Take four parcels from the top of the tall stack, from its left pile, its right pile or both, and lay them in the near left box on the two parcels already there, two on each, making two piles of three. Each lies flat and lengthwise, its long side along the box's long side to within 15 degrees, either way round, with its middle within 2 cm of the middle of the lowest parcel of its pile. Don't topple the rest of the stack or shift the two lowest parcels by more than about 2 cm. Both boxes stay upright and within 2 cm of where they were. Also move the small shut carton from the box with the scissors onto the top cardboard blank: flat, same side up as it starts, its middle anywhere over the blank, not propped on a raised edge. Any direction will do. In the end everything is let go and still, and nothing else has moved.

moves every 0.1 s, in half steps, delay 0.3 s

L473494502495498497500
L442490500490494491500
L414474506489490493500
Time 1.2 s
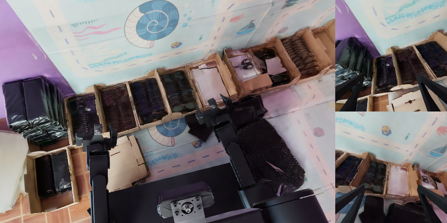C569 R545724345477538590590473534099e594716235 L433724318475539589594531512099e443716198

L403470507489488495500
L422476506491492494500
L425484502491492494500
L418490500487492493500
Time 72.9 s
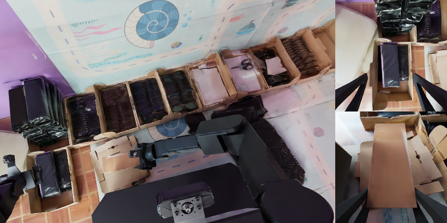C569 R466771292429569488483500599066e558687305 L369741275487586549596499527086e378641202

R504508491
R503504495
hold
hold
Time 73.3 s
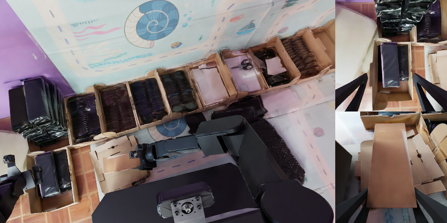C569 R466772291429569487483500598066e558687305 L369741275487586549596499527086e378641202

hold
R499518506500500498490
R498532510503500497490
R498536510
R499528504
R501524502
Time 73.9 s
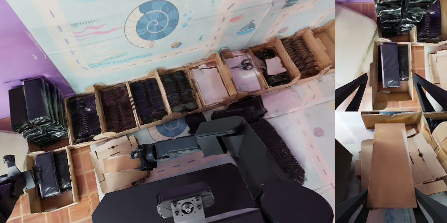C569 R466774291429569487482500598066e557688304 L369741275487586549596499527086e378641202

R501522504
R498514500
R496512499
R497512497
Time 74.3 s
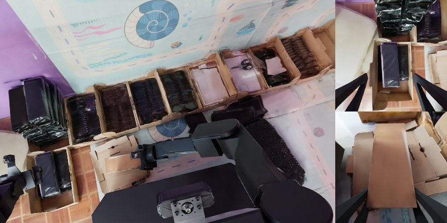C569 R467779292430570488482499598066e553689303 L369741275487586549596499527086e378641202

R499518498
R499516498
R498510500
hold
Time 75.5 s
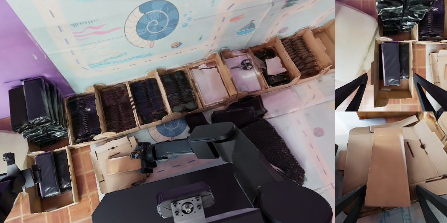C569 R466783293430571489483499599095e551691301 L368740278487588545596500528086e378641203

R525416541 L499468572
R525412539501504506500 L495464577506496501500
R527414533 L496464575506496501500
R530418530 L498464574
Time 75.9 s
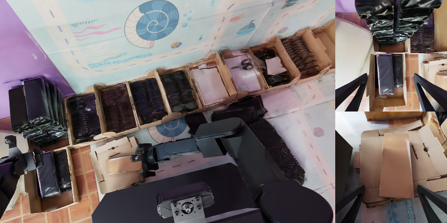C569 R469775290432572486480500598099e558688304 L370733291487588546596500527086e379645207

R530416536 L496464573
R530420538 L495462577
R528424536 L495462579
R524432529 L494466573e510526544
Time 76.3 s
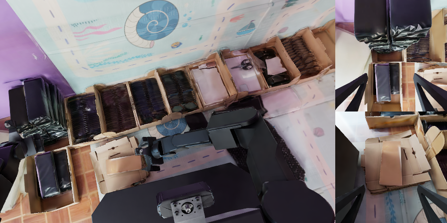C569 R475762294431572486481500598099e568681310 L371727304487587547596500527086e379649213

R513454524 L497468571e512526544
R504472517 L496470565502494499500
R501484513 L495468563
R503484511 L495470552
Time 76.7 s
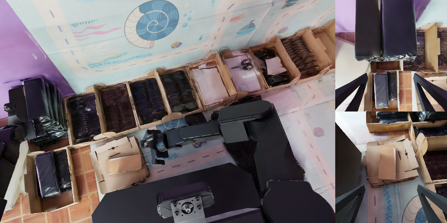C569 R479752298431571487481499598099e576675313 L371721316486587547596501528086e381652221

R503486513 L493482537
R503486513 L494486532
R502488515 L497486528
R503492511 L498488526
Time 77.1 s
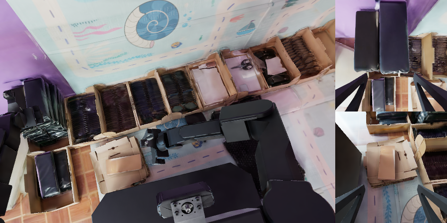C569 R479751298431571487481499598099e577674314 L371717325485587547596500529086e382654228

R501496504 L498490524
L498490524
L501490523
L499490522
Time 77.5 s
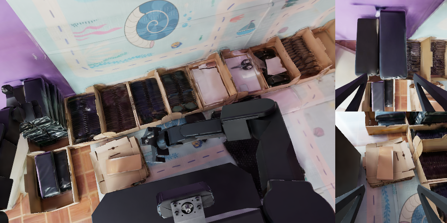C569 R480750300430571488482499598099e577673314 L371714329485587548595500530086e383654231

L498494516
L499496512
L498498508
L498498508
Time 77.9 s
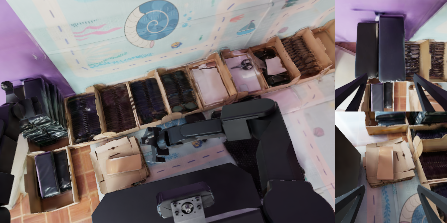C569 R480749299430570488482499598099e577673314 L371713332485586548595500530086e383654233

L500498508
L500498508
L501498506
hold
hold
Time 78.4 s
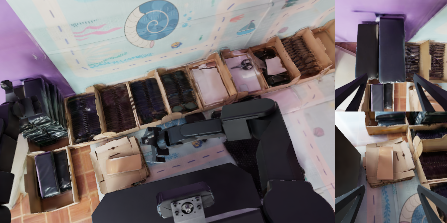C569 R480749300430570488482499598099e577673314 L371713333485586548595500531086e384654234

hold
hold
hold
L497516520500500500508
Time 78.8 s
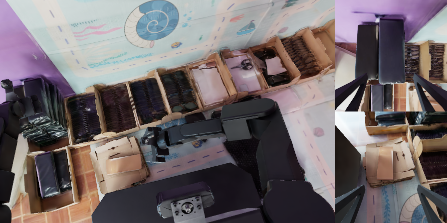C569 R480749300430570488482499598099e577673314 L370713333485586548595500531086e384654234

L495532538500498500508
L493546544500496498508
L491546535
L481536518
L481528510
L488526507
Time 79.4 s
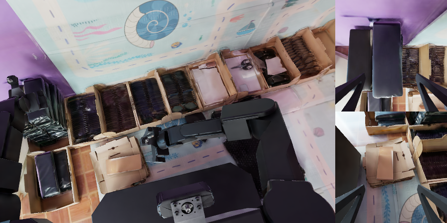C569 R480749300430570488482499598099e577673314 L371718341486586549596499530095e387657242

L492526506
L497518503
L494512501
L493510502
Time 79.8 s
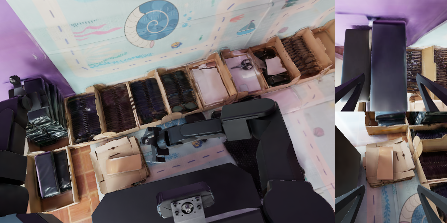C569 R480749300430570488482499598099e577673314 L369724343485586548595499531096e390659247

L495514503
L499516506
L499516506
L495510503
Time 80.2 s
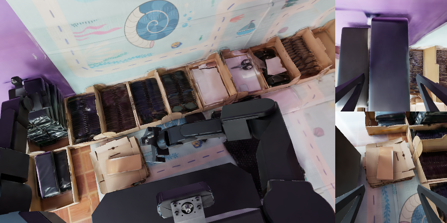C569 R480749300430570488482499598099e577673314 L368727344485586548595499531096e391660249

L496504499
L496500499
hold
hold
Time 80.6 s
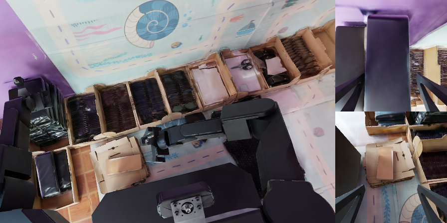C569 R480749300430570488482499598099e577673314 L369729345485586548595499531096e392661251

L498498500500498500460
L498500500500498500460
L500500500500500500460
L500500500500500500460
L500500500500500500460
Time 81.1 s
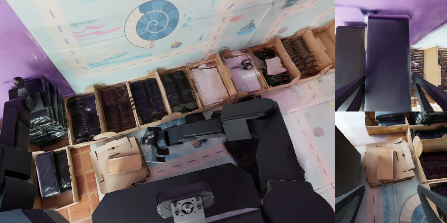C569 R480749300430570488482499598099e577673314 L368729345485586548595499531078e392661251

L500500500500500500460
hold
hold
hold
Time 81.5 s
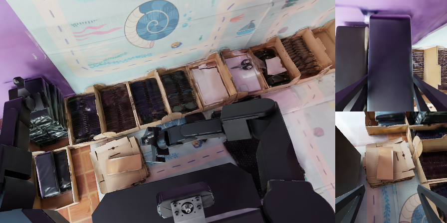C569 R480749300430570488482499598099e577673314 L368729345485586548595499531073e392661250

hold
L502470490
L505440481
L514436460
L519456439
L529478439500506498490
L540496438499508498490
L538492437502506499490
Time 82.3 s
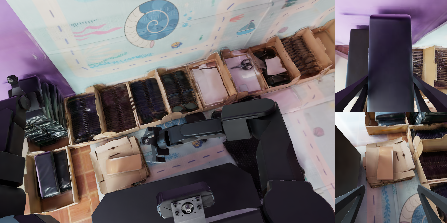C569 R480749300430570488482499598099e577673314 L368720340483586548594501533073e388658244

L534492436502506499490
L528494429e485496426
L531492431e487492427
L535494434502506499490
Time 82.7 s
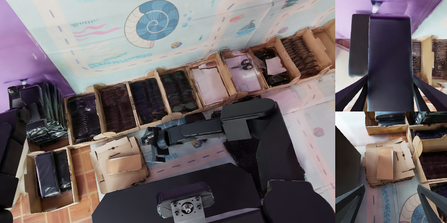C569 R480749300430570488482499598099e577673314 L373719328484587547595501531073e384656231

L531494431500506498490
L529490431
L529492431
L533502432500506500490
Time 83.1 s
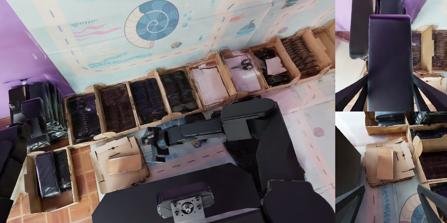C569 R480749300430570488482499598099e577673314 L377719315485587547595500530073e381654218

L533508432502506500490
L531512431
L526526436
L525536447
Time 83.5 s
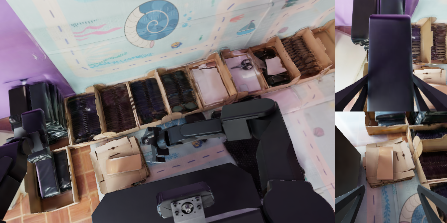C569 R480749300430570488482499598099e577673314 L381720302485586549595500530073e379649209

L523544448
L520554453497504497490
L514562460
L510568459494500499490e509532490
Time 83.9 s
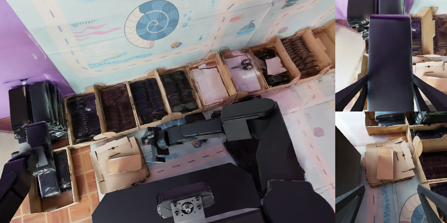C569 R480749300430570488482499598099e577673314 L384725292485585550596500529073e379646203

L506576460494498499490e511542490
L512576468
L502564474
L497568470
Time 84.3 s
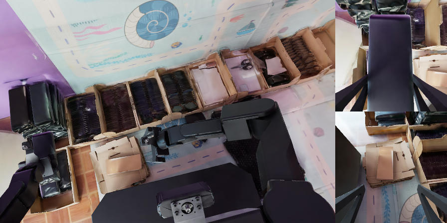C569 R480749300430570488482499598099e577673314 L386736285485586549596501528073e380649202

L500570473
L505568472494498499490
L504552476
L498542481
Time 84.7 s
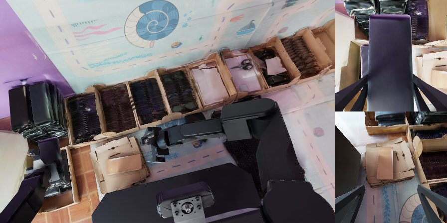C569 R480749300430570488482499598099e577673314 L387746283485585551596500528073e381655201

L497536487
L499536485
L501530486
L499524487
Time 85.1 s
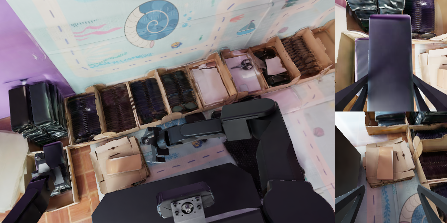C569 R480749300430570488482499598099e577673314 L387755281486585550596500528073e383661202

L500522490
L502524490
L502524490
L500518492
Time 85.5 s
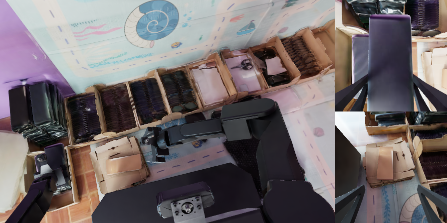C569 R480749300430570488482499598099e577673314 L387760280485586550596500529073e385664203

L500512492
L502506492
L502504492
L501504494
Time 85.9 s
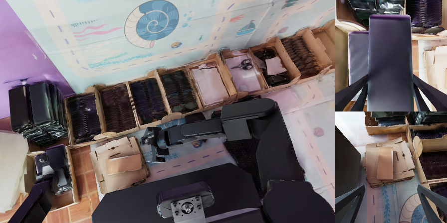C569 R480749300430570488482499598099e577673314 L387763280485586549596500529073e385666204

L503504495
L501504494
L501504494
L501504494
L501502496
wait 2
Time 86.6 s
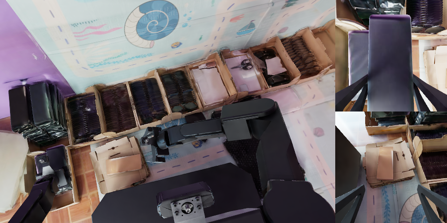C569 R480749300430570488482499598099e577673314 L387764279485586549596500529073e386667204

hold
L499526504
L499548506
L499544504
L486530505
L471516516
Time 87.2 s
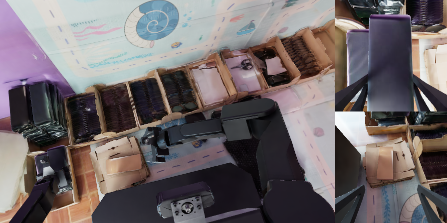C569 R480749300430570488482499598099e577673314 L388767279486586549596500528073e386668204

L466512514
L472506512
L479504509
L473500510
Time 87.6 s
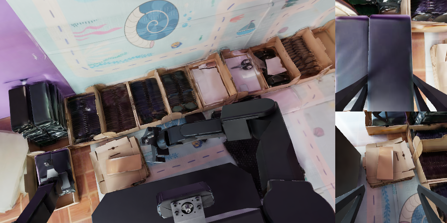C569 R480749300430570488482499598099e577673314 L387774278487587548596499528073e389673206

L477496511
L481498512
L485500513
L480502514
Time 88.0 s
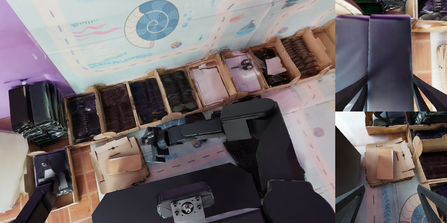C569 R480749300430570488482499598099e577673314 L384776277487587547596499528073e389674207

L479502511
L483500512
L485496509
L487494509
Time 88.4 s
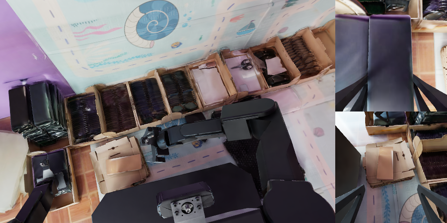C569 R480749300430570488482499598099e577673314 L382777278487587548596499528073e389674207

L490494508
L490494508
L490494508
L492494508
